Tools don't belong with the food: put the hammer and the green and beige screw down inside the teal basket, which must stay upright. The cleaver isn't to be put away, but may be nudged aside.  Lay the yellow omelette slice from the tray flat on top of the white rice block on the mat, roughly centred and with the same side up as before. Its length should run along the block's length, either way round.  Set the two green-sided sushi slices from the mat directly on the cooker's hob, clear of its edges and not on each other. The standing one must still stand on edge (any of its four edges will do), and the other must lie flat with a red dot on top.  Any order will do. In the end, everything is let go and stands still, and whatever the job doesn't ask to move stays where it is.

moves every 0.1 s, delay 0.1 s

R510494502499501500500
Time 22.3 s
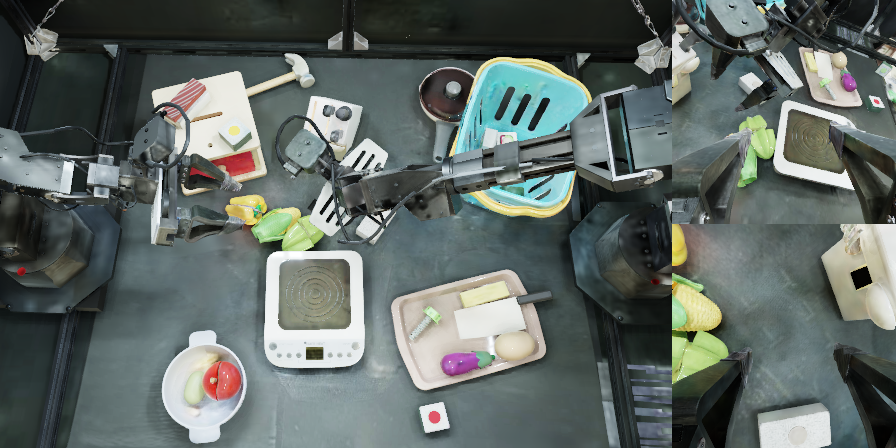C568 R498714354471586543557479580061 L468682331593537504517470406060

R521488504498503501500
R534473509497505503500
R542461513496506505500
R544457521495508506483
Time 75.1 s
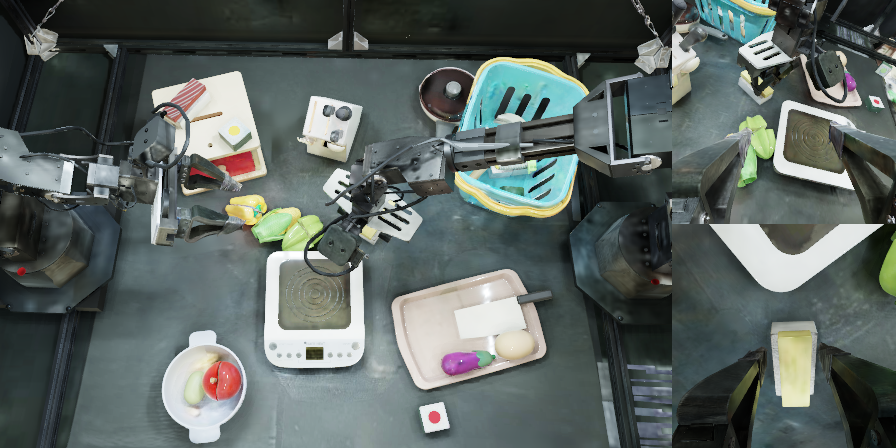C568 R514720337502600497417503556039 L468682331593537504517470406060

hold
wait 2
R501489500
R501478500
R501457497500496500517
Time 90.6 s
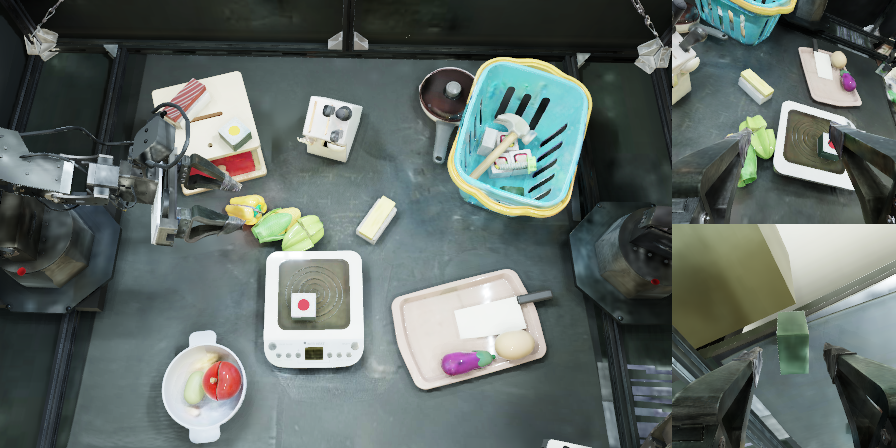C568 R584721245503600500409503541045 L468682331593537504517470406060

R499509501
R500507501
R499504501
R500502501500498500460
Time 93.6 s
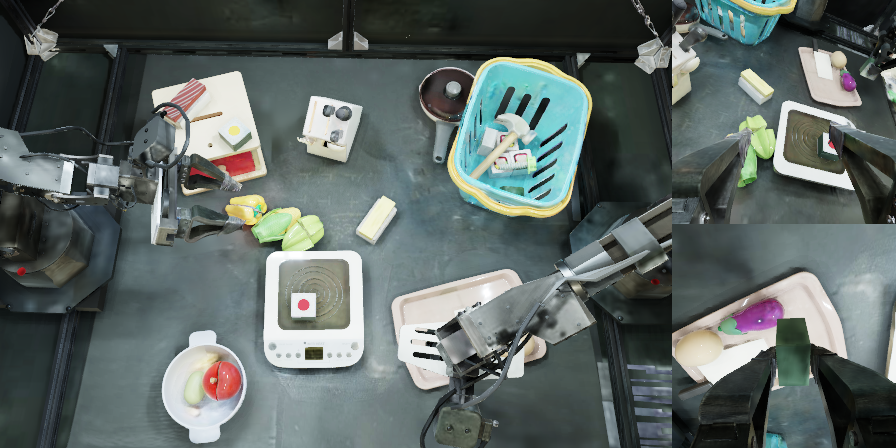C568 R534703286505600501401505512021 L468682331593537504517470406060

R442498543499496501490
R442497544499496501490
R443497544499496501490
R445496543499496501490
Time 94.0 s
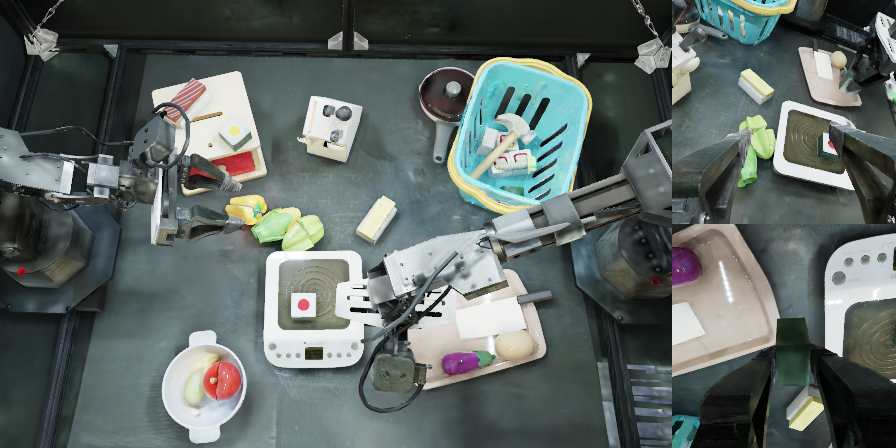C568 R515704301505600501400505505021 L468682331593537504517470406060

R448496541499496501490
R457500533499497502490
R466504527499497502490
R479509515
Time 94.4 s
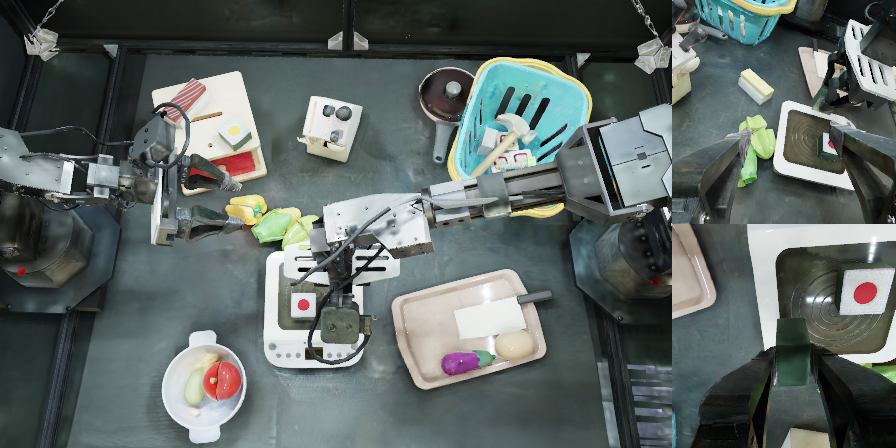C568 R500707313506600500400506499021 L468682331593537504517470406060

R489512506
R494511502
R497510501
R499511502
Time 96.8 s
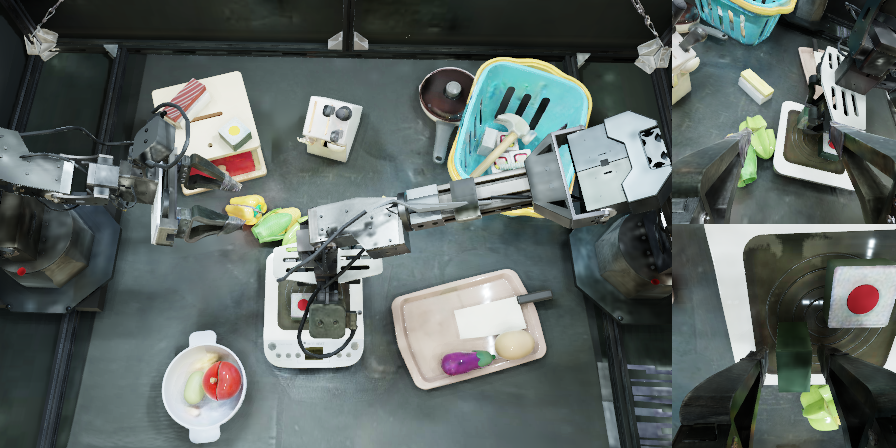C568 R498716315506600500400506497035 L468682331593537504517470406060

R498458501
R496443501500501503500
R504437500500501504500
R514440499499501504500
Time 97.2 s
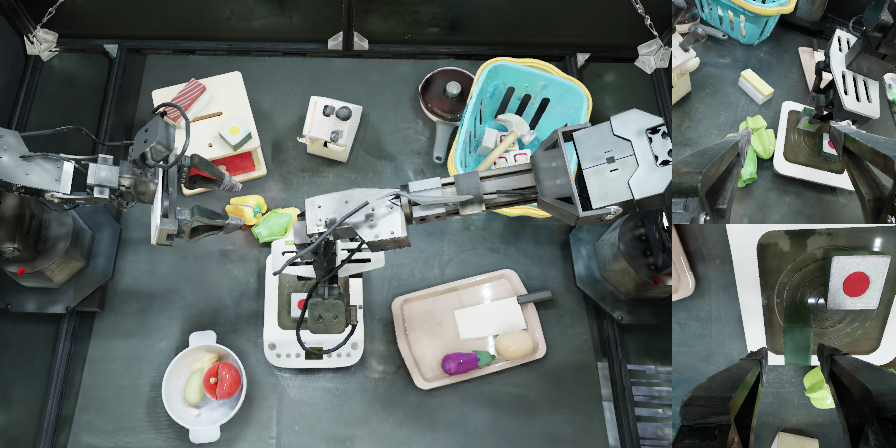C568 R499705315508600500400508497035 L468682331593537504517470406060

R519451499499501504500
R524462497500501503500
R521473496
R517477496
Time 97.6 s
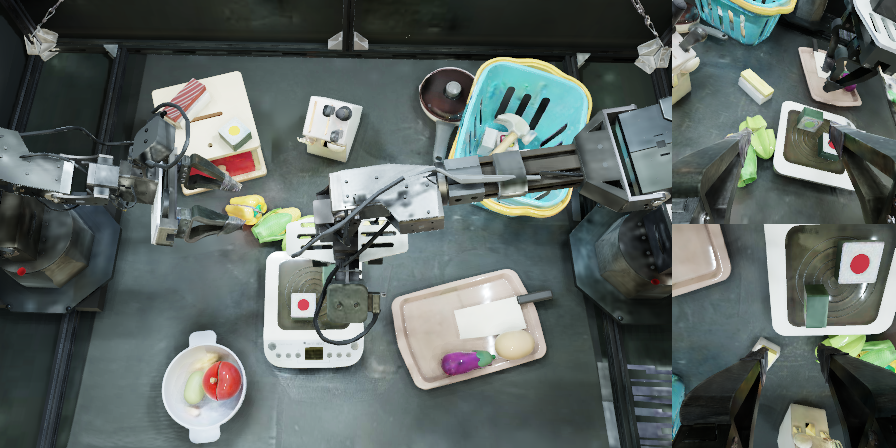C568 R506693315506600500400506498035 L468682331593537504517470406060

R510483496
R505488497
R503491497
R502491497
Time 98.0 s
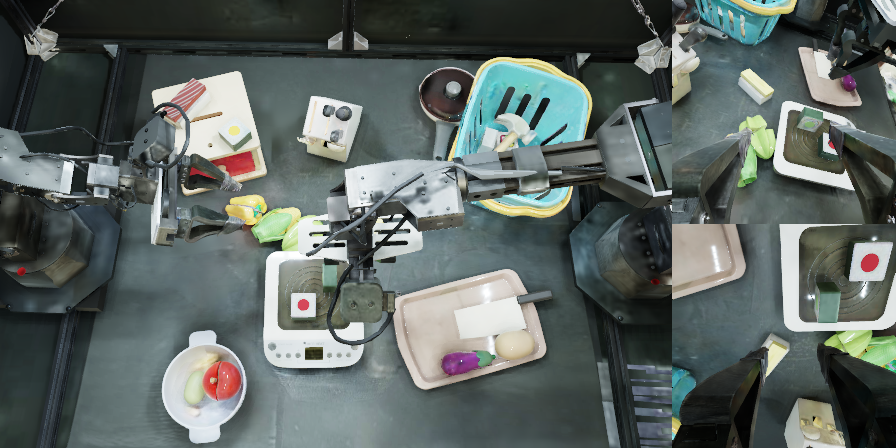C568 R508691315506600500400506498035 L468682331593537504517470406060

R501491497
R501491497
R501491497
R501491497
R501491497
R501491497
R501491497
R500493497
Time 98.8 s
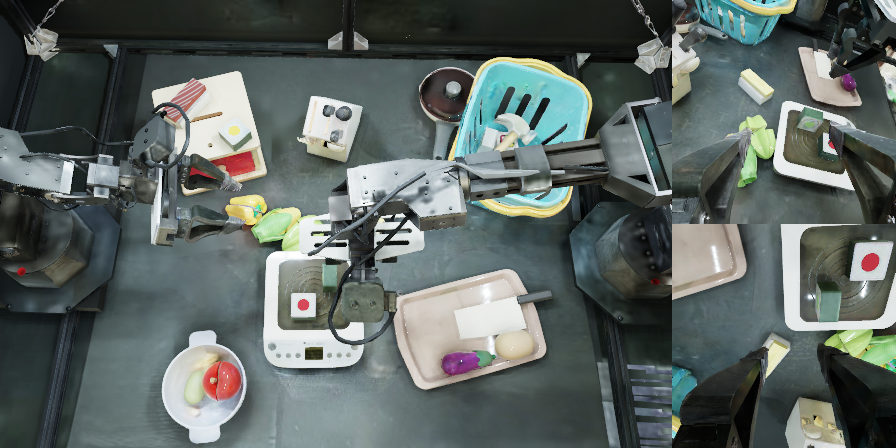C568 R508690314505600500400505498035 L468682331593537504517470406060

R500496498
R500498499
R500498500
R500498500
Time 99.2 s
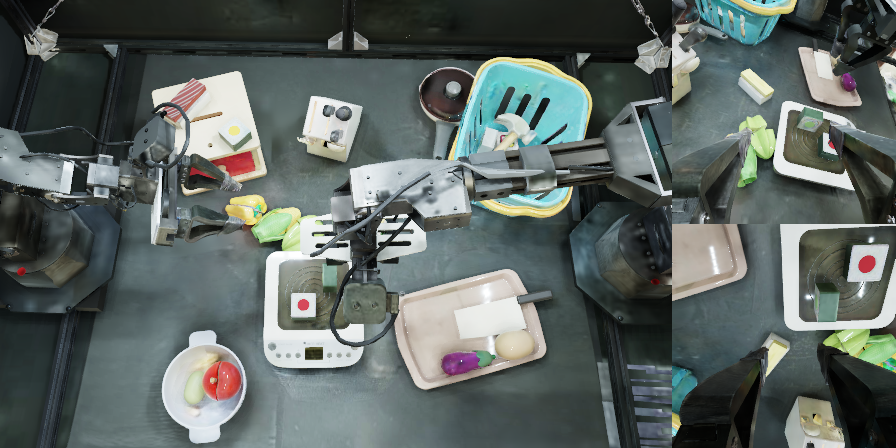C568 R508689314505600500400505498035 L468682331593537504517470406060

hold
hold
hold
hold
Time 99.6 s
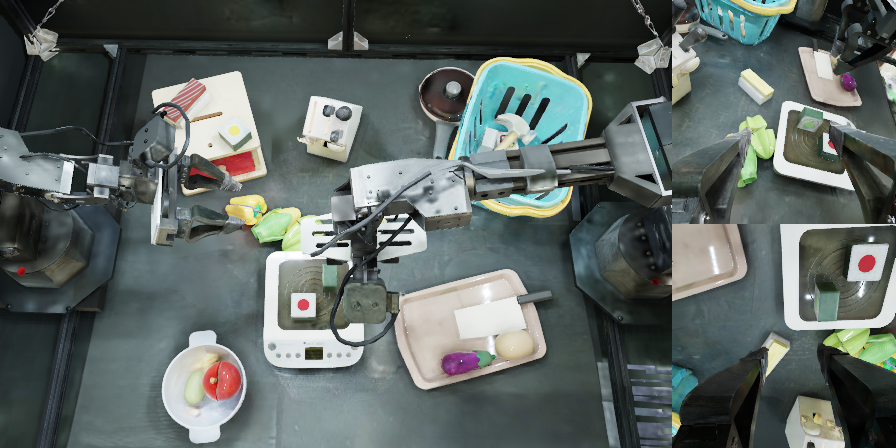C568 R508689314505600500400505498035 L468682331593537504517470406060

hold
hold
hold
hold
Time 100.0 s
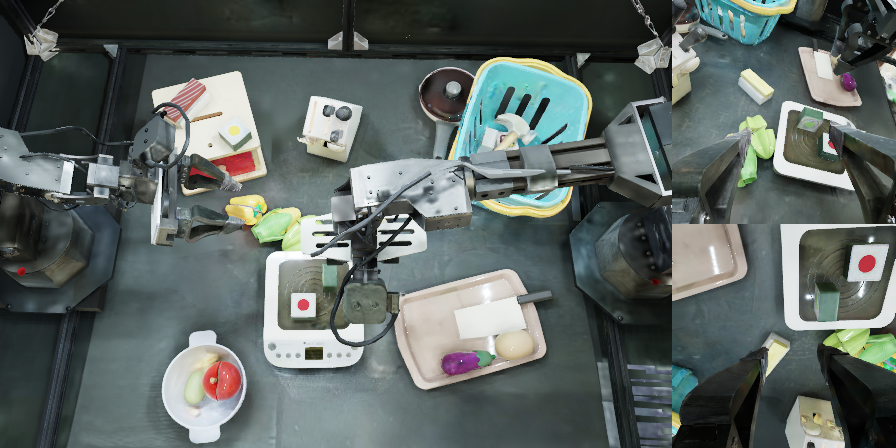C568 R508689314505600500400505498035 L468682331593537504517470406060

hold
hold
hold
hold
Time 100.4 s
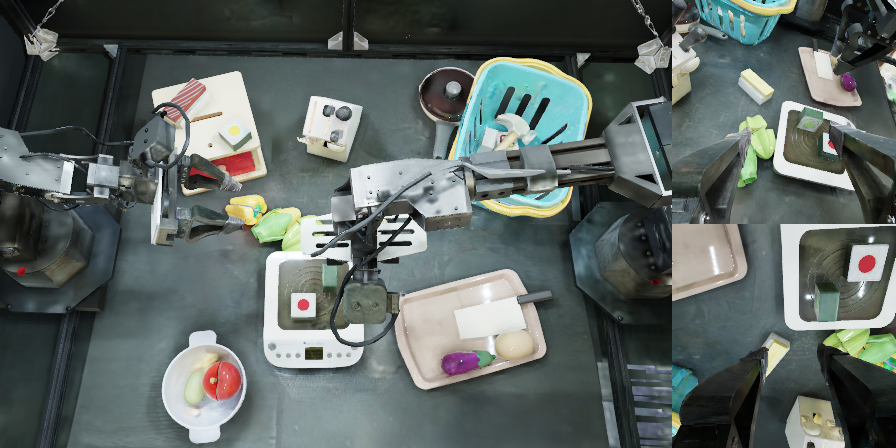C568 R508689314505600500400505498035 L468682331593537504517470406060

done
